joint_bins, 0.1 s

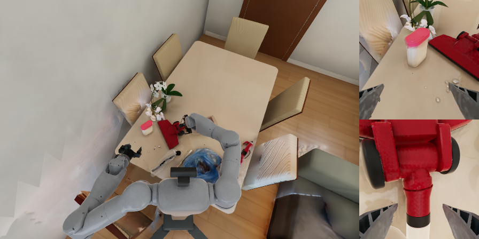R joints -9 -71 -22 -62 19 23 37, 576 -52 62, 38 15 -91, 88 25 41, 55. L joints 162 -30 -131 -132 -65 18 6, 352 305 169, 78 -21 -59, -25 -97 1, 83. Camera -146 38 1389, 50 -3 -86, -1 -100 2

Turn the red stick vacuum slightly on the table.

125 124 128 136 128 124 127 166 128 128 128 128 128 128 128 255
